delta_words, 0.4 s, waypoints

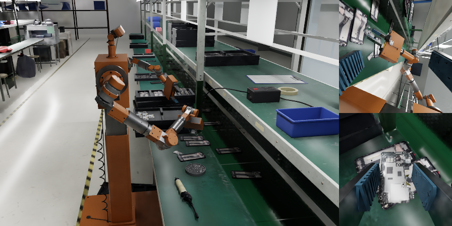R 162 799 1850, 25 74 62, 93 1 -37, 39. L 59 611 2013, 46 35 -82, 21 -94 -28, 87. Camera 899, 0 34 94, 100 0 0

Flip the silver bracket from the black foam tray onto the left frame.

R right 35 down 39 away 49 ccw 1 tipleft 1 close 39 L right 1 up 2 tipaway 0 open 1
